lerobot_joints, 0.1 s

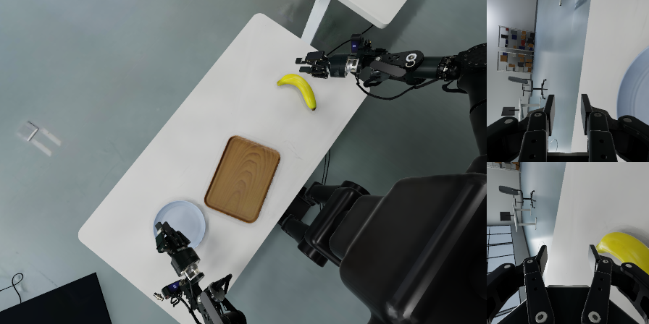R joints 36 -49 14 62 -14 12 19, 499 -355 118, 84 32 -45, -39 -24 -89, 57. L joints -25 44 -34 -64 4 -8 -17, 504 389 147, 94 -14 -33, -34 -13 -93, 29. Camera 375 137 909, 7 -10 -99, -78 -63 1
{"right_j1.pos": 36.2, "right_j2.pos": -48.6, "right_j3.pos": 13.6, "right_j4.pos": 62.3, "right_j5.pos": -14.1, "right_j6.pos": 11.5, "right_j7.pos": 18.6, "right_grip.pos": 65, "left_j1.pos": -24.8, "left_j2.pos": 44.4, "left_j3.pos": -33.7, "left_j4.pos": -64.3, "left_j5.pos": 3.7, "left_j6.pos": -8.3, "left_j7.pos": -17.0, "left_grip.pos": 33}

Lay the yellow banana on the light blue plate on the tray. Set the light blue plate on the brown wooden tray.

{"right_j1.pos": 38.7, "right_j2.pos": -51.6, "right_j3.pos": 10.7, "right_j4.pos": 66.7, "right_j5.pos": -19.5, "right_j6.pos": 8.2, "right_j7.pos": 13.5, "right_grip.pos": 65, "left_j1.pos": -21.9, "left_j2.pos": 50.1, "left_j3.pos": -33.1, "left_j4.pos": -72.7, "left_j5.pos": 2.7, "left_j6.pos": -3.7, "left_j7.pos": -13.3, "left_grip.pos": 32}
